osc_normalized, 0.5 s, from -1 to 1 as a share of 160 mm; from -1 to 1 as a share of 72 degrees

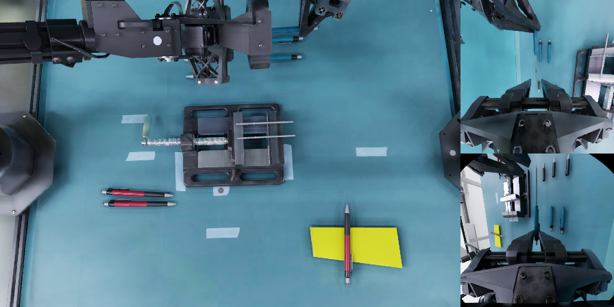R 220 -112 124, -47 33 -82, 87 1 -50, 8. L 197 24 144, 47 -36 -81, -87 -2 -49, 23. Camera -156 1 782, 22 3 -98, -1 -100 -4

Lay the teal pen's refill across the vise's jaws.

[0.000, 0.000, 0.000, 0.000, 0.000, 0.000, 1.00, 0.030, -0.021, -0.051, 0.000, 0.000, 0.000, 0.32]
